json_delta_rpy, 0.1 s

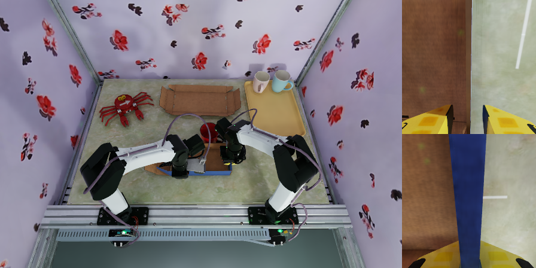R 219 -140 42, -8 2 -100, 1 -100 -2, 8. L 173 70 53, 5 -1 -100, -100 -1 -5, 25. Camera -174 2 949, 51 -1 -86, -1 -100 1

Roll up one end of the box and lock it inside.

{"right": {"grip": 0.00}, "left": {"position": {"x": 0.3, "y": -0.5, "z": 11.1}, "rotation": {"roll": 0.0, "pitch": -0.2, "yaw": -0.1}, "grip": 0.28}}
